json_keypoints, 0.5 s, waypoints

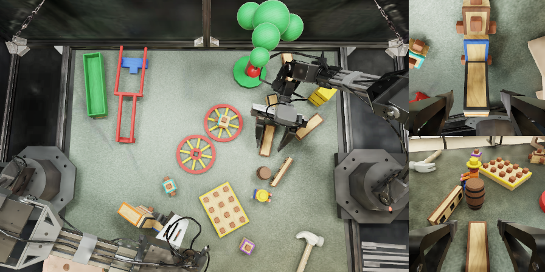R 107 -182 46, -85 19 -49, 22 98 0, 54. L -107 139 104, 24 45 -86, -88 48 1, 53. Camera 14 -3 861, 15 1 -99, 1 -100 0
{"right": {"points": [209.4, -204.8, 104.8, 99.3, -217.5, 45.9, 115.4, -145.7, 46.2]}, "left": {"points": [-136.3, 84.9, 207.7, -139.5, 156.3, 104.6, -75.3, 121.2, 104.3]}}

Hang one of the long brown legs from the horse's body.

{"right": {"points": [209.5, -205.2, 77.3, 99.9, -217.7, 17.3, 116.9, -145.4, 17.2]}, "left": {"points": [-135.9, 83.3, 161.5, -139.8, 154.9, 58.2, -74.1, 118.9, 57.9]}}
